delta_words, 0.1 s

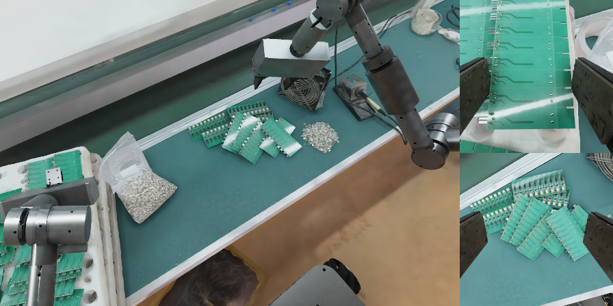R 110 575 546, -20 93 30, 98 17 13, 75. L -377 633 275, -29 79 54, 94 13 32, 59. Camera 810, 0 86 50, 100 0 0

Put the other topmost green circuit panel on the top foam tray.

R tipaway 0 close 1 L down 2 tipaway 0 open 15
